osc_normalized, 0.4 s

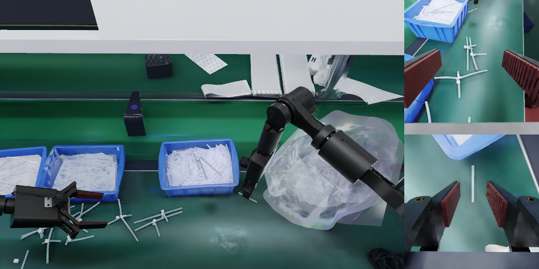R 560 -75 53, 4 7 -100, 87 -49 0, 37. L 429 335 142, 27 -78 -57, -94 -33 0, 79. Camera 27 46 973, 63 3 -78, 4 -100 -1

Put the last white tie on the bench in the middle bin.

[0.003, 0.014, -0.205, -0.006, -0.012, 0.014, 0.70, 0.000, 0.000, 0.000, 0.000, 0.000, 0.000, -0.90]
